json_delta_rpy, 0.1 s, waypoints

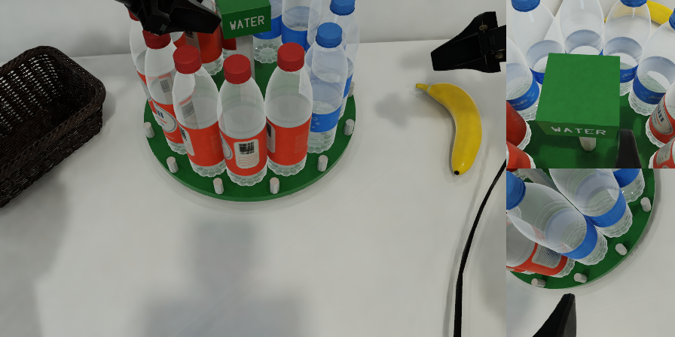R 349 -225 251, 43 52 -73, 43 -83 -34, 100. L 403 77 287, 23 -73 -64, -95 -30 -1, 48. Camera -8 10 587, 54 3 -84, -1 -100 -4

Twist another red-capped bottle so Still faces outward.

{"right": {"position": {"x": 0.5, "y": -0.3, "z": 0.0}, "rotation": {"roll": 0.0, "pitch": 0.0, "yaw": 0.1}}, "left": {"position": {"x": -11.9, "y": 6.9, "z": -1.1}, "rotation": {"roll": 0.0, "pitch": 0.2, "yaw": -0.4}}}
